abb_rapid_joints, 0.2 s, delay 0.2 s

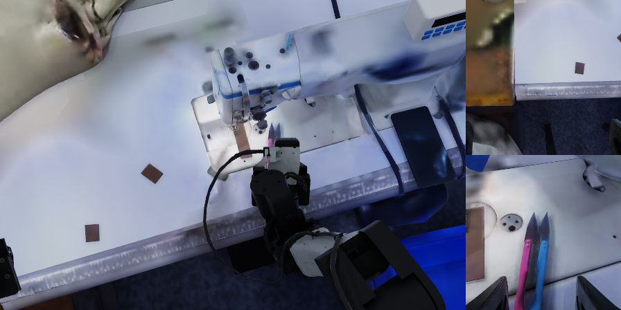R joints 15 101 29 37 27 15, 393 -207 28, 82 -26 -51, -28 -96 4, 49. L joints 12 77 99 -83 7 11, 277 269 306, 49 -1 -87, -1 -100 1, 98. Camera 51 -17 1045, 35 -10 -93, -28 -96 0
T_ROB_R: MoveAbsJ [14.5,101.0,28.9,37.0,27.2,15.4], vmax, fine, tool0;
T_ROB_R: g_MoveTo 48.6;
T_ROB_L: MoveAbsJ [12.3,76.5,98.6,-83.2,6.8,10.7], vmax, fine, tool0;
T_ROB_L: g_MoveTo 98.2;

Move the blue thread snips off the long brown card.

T_ROB_R: MoveAbsJ [15.4,101.6,30.9,37.7,29.7,16.6], vmax, fine, tool0;
T_ROB_R: g_MoveTo 47.2;
